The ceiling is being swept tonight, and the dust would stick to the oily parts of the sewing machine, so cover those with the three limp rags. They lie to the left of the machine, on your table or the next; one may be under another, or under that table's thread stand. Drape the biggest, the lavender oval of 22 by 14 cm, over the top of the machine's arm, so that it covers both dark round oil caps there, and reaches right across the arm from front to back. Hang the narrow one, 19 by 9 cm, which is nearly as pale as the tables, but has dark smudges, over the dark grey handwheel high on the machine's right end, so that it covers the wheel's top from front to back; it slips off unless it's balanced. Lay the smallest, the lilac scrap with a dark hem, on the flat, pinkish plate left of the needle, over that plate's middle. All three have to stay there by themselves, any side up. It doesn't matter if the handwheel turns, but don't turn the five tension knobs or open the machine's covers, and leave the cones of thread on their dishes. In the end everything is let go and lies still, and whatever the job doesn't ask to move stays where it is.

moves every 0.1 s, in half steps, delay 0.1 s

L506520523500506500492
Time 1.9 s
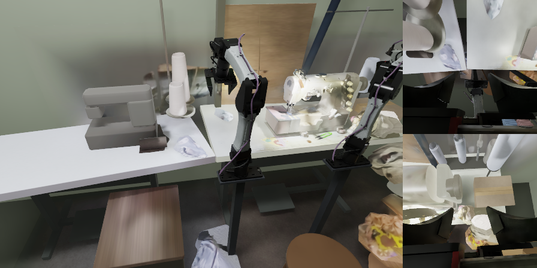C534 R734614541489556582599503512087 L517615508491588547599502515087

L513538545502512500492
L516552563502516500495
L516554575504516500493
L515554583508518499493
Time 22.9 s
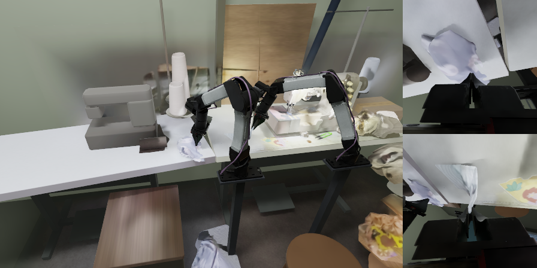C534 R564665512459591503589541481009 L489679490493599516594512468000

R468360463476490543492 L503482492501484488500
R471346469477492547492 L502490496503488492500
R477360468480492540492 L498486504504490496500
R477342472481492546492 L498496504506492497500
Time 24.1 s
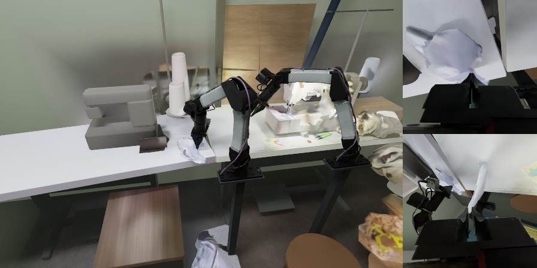C534 R560645516440580497576556468009 L489682488496599514596508473000

R494346477492494541492 L504516500504494496500
R495360472492492539492 L504516500504494496500
R502340484494498541492 L504516500504494496500
R502348480496496539492 L504516500504494496500
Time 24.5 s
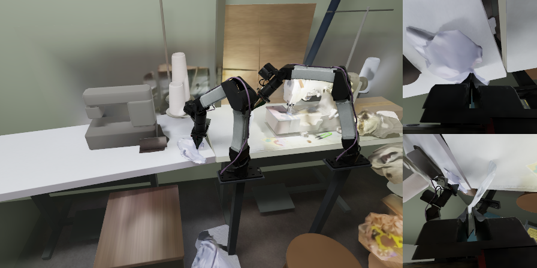C534 R560640517436577499572559464009 L489682488495599514596508473000

R499358474496492537492 L504516500504494496500
R504350478498494538492 L504516500504494496500
R511338485496500541492 L504516500504494496500
R510346483498498538492 L504516500504494496500
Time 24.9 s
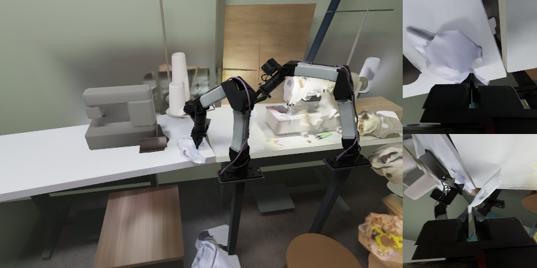C534 R561633521433574503567563461009 L489682488495599514596508473000

R509356473498494536492 L504516500504494496500
R504372463499488534492 L504516500504494496500
R509360473500494536492 L522516504501502494500
R514340484500500538492 L543516506499508492500
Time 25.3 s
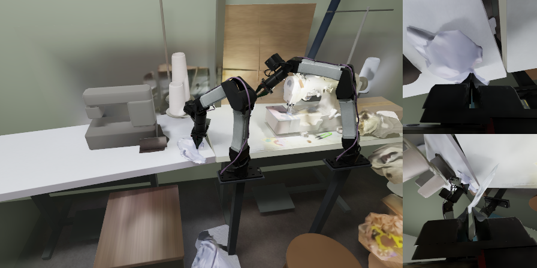C534 R562628523430571507563565458009 L489682488495599514596509473000

R514342484502498538492 L541516504499508492500
R511354475502494536492 L537516504501504488500
R517352474502496536492 L553516509502508484500
R513366471501494534492 L557516510504508481500
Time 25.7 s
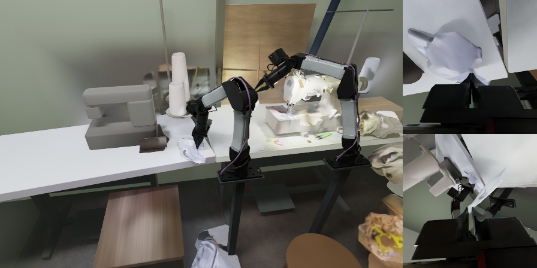C534 R563620526427567511557569455009 L489682489491599512594512469000

R520346484504500536492 L574516513502514480500
R520356478505496534492 L569516509504510476500
R525340485506502538492 L581518510501512474500
R522362476505498534492 L575518502501508474500
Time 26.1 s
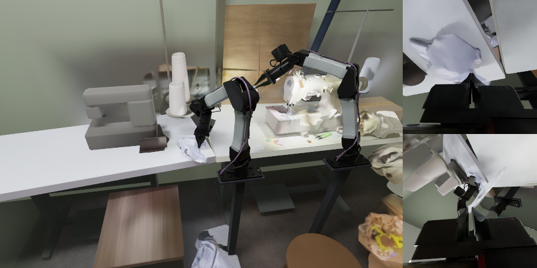C534 R565613530425564516550572452009 L492683491490599511592514463000

R526350483505502534492 L587516505501512472500
R524358477507498531492 L574510498499506474500
R533346491509504533492 L580508500499508474500
R542352500509508533492 L591508501499512474500
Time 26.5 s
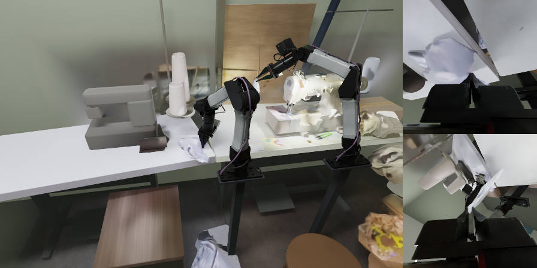C534 R567604533422559522543575449009 L498684493493599511589512456000

R551348507509514533492 L601508502497516474500
R541362492509508531492 L588508495497510474500
R531374473509500529492 L569508489497502474500
R540376476511500527492 L573508487497502474500
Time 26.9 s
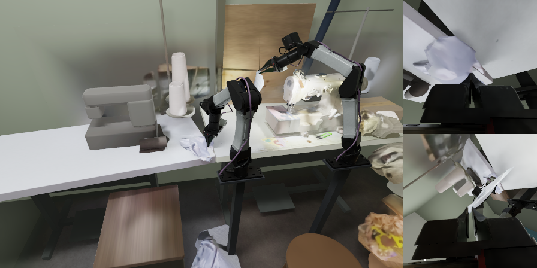C534 R571598540423556531533577445009 L504685496494599512585511448000

R554370493513506529492 L590510493497508474500
R569360509515514531492 L606510497495514474500
R556370494515508529492 L590510493495508474500
R537378472515500527492 L567508487496502476500
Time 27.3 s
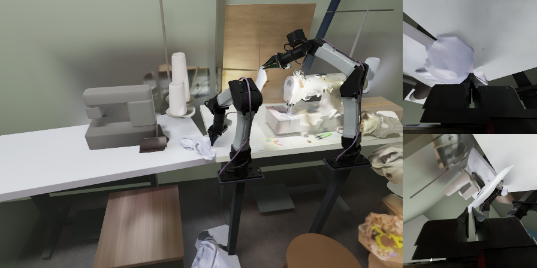C534 R579594548426554541525578442009 L513686497498599511580508440000

R539382472515500527492 L559502490496502482500
R557382488517506526492 L572500495496506482500
R573378503519512526492 L589500501496512484500
R562384496519508524492 L574498496496508484500
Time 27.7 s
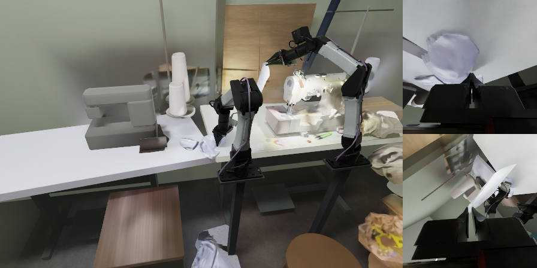C534 R585590553429552548518579442009 L520686499500599511576507436000

R558388494519508524492 L568498495496506484500
R556390494519508524492 L566498495496506484500
R567386503521512524492 L574498498496508484500
R558386494521508524492 L562498498497506486500
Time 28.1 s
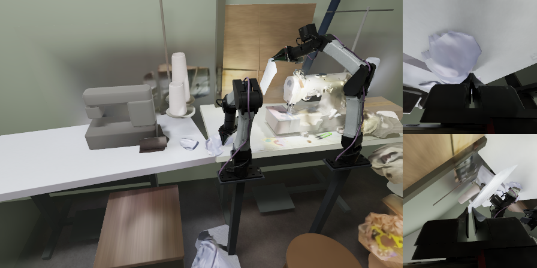C534 R595588560435551557510580440009 L527686501501599511571507430000

R557384490523508524492 L552498497497502486500
R559382488525506524492 L546498497495500486500
R572380493527508523492 L546498497495500486500
R557384486526504521492 L540498498497500486500
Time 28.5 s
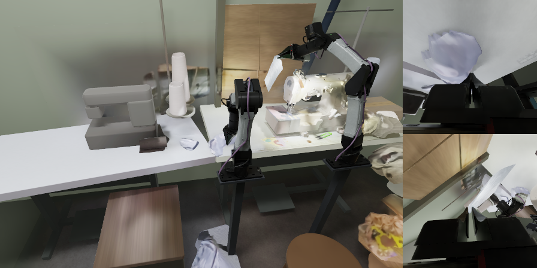C534 R606586567442550565502580440009 L531686501502599510568507427000

R556388482526502519492 L534496497497498486500
R556394478526500519492 L528496497497496486500
R568394481526500519492 L526496497497496486500
R555394472526496517492 L526496497497496486500
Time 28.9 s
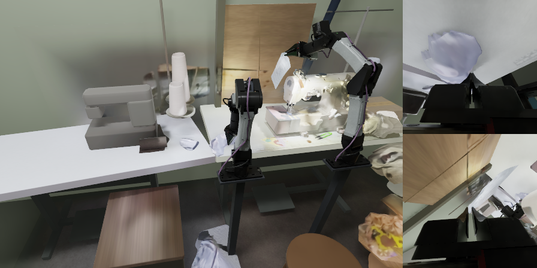C534 R618585573450549571495581441009 L532686501502599510568506427000

R551398467528492517492 L524476498497492486500
R546406461526488515492 L522454500497488486500
R556408460526488513492 L520434500497486486500
R540404460527484513492 L517436504499488488500
